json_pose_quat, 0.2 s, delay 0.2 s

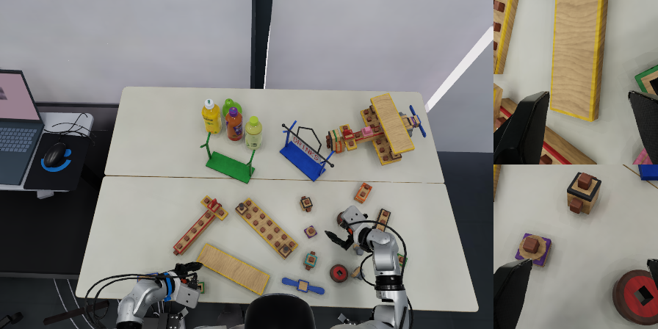R 326 -205 78, 54 53 -65, 70 -71 -1, 81. L 170 204 80, 35 -59 -72, -75 28 -60, 52. Camera 41 49 1048, 44 2 -90, 2 -100 -2
{"right": {"position": [0.326, -0.205, 0.078], "rotation": [0.160, -0.842, -0.344, -0.384], "gripper": 0.081}, "left": {"position": [0.170, 0.204, 0.080], "rotation": [0.002, -0.472, 0.799, -0.373], "gripper": 0.052}}

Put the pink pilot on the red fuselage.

{"right": {"rotation": [0.160, -0.841, -0.345, -0.384]}, "left": {"position": [0.160, 0.244, 0.078], "rotation": [-0.049, -0.597, 0.697, -0.393], "gripper": 0.054}}
